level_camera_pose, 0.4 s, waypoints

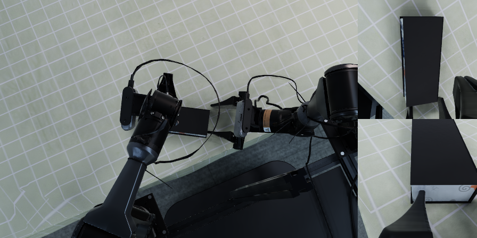R 90 1147 220, -89 45 11, 13 1 99, 63. L -33 1021 227, 1 97 24, 12 -24 96, 0. Camera 1172, 0 98 19, 100 0 0
R522787305411545511513501599063 L492755307501597524512476596000

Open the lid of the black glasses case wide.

R522785305412546512513500599062
